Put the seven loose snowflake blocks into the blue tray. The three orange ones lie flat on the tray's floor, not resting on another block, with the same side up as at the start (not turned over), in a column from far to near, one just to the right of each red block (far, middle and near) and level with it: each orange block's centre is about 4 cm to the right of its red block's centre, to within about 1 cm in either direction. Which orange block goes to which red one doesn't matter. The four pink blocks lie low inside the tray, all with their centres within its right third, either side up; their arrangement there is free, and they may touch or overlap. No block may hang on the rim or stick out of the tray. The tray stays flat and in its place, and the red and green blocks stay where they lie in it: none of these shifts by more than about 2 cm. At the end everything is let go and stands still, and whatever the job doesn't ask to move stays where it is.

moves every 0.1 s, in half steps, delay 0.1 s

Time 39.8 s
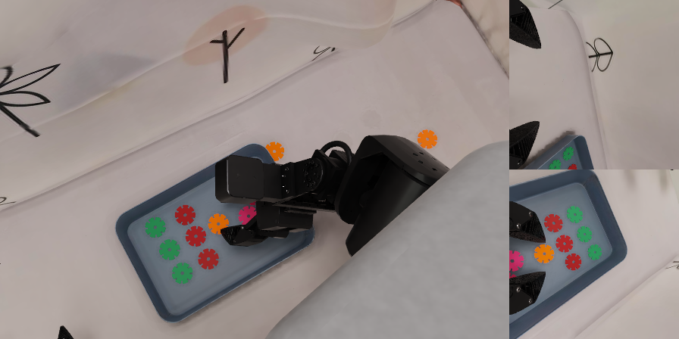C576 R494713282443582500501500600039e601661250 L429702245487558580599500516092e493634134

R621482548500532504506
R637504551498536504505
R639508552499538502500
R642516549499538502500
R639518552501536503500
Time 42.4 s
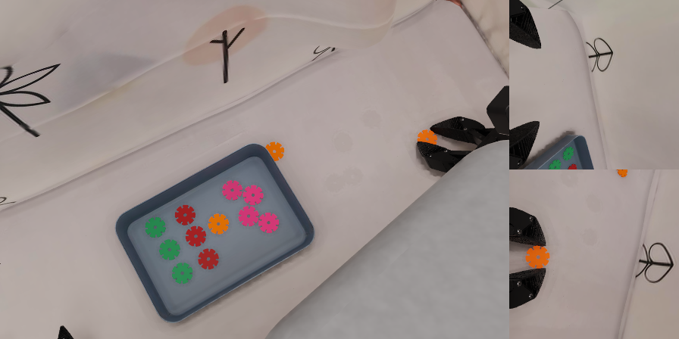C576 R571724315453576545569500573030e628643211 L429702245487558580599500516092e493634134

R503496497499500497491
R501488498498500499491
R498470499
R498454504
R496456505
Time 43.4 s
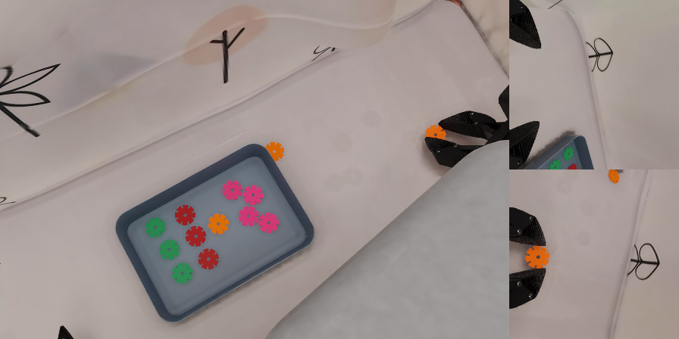C576 R572716314453577544569500573030e632640212 L429702245487558580599500516092e493634134

R497496503
R497496503
R497496501
R497496501
hold
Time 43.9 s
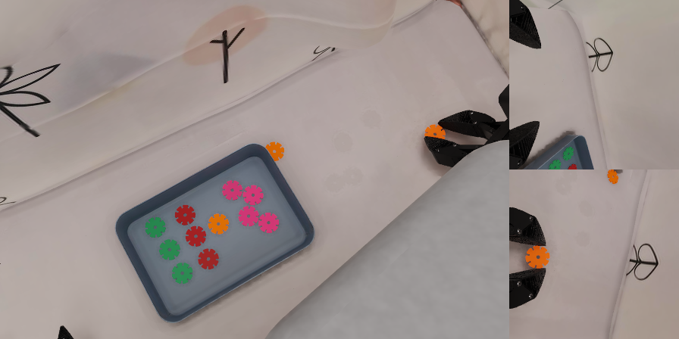C576 R572716314453577544569500573030e632640212 L429702245487558580599500516092e493634134

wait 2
R473496493500496500490
R446492484500492500490
R401486474501484503490
R379482467501480503490
R362478462501478503490
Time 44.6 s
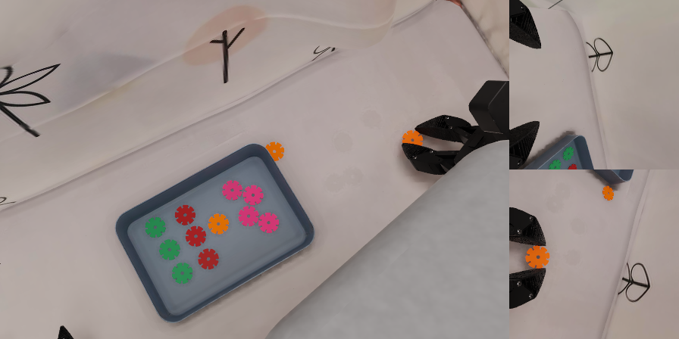C576 R559715310451577541563500577030e631642215 L429702245487558580599500516092e493634134

R359476463501478503490
R356476461501476503490
R358478462501476503490
R356482461501476503490
R357486464501476503490
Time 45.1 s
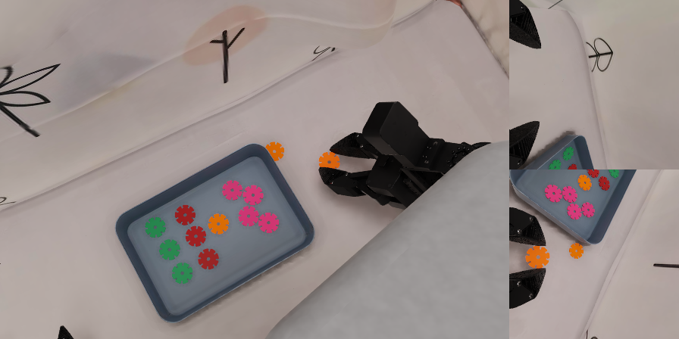C576 R526711301444577531548500588030e622653229 L429702245487558580599500516092e493634134

R358490462501476503490
R359494463501478503490
R368510464500480500490
R378524466500480500490
R415548475502486501490
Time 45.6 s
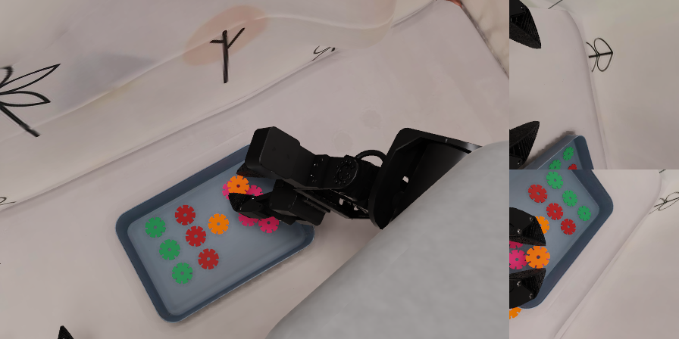C576 R493711291439577520531500595030e603662244 L429702245487558580599500516092e493634134

R450566485502492501490
R484564491
R495542496
R498518499498498499514
R502510496498498499510
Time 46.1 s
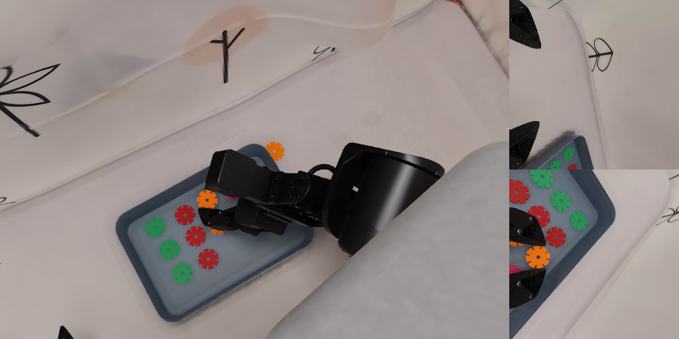C576 R484723289437576517526500597030e597663246 L429702245487558580599500516092e493634134

R500502500500500500508
hold
Re502498510
Re502498510
hold
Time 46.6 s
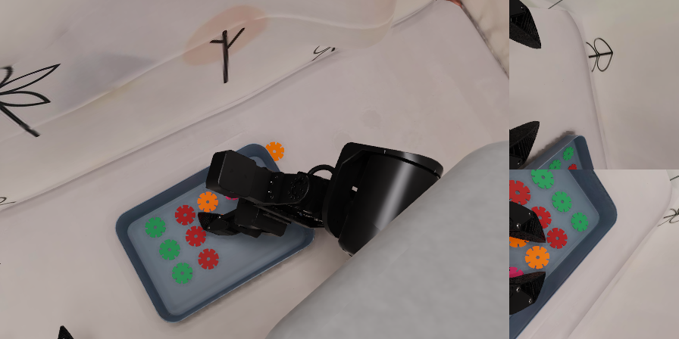C576 R484723289437576516526500597039e597663247 L429702245487558580599500516092e493634134

hold
hold
hold
hold
hold
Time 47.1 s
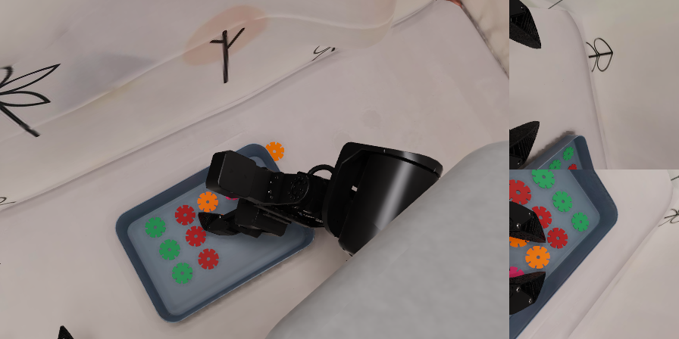C576 R484723289437576516526500597039e597663247 L429702245487558580599500516092e493634134

hold
R502474501501498498500
R503446499
R510420513500480494500
R526418522497464486500
